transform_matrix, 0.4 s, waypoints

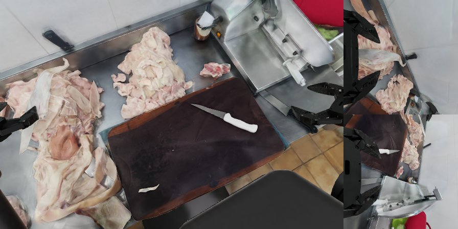R 269 -454 186, 77 27 -58, 35 -94 2, 95. L 621 365 194, 68 -43 -60, -54 -84 -1, 95. Camera 173 46 807, 32 -15 -94, -42 -91 0
right matrix: 0.540 0.346 0.767 0.269 0.215 -0.938 0.272 -0.454 0.814 0.019 -0.581 0.186; gripper: 0.095
left matrix: 0.496 -0.539 0.681 0.621 -0.329 -0.842 -0.427 0.365 0.803 -0.012 -0.595 0.194; gripper: 0.095

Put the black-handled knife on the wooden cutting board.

left matrix: 0.496 -0.536 0.683 0.601 -0.331 -0.844 -0.421 0.378 0.803 -0.017 -0.596 0.217
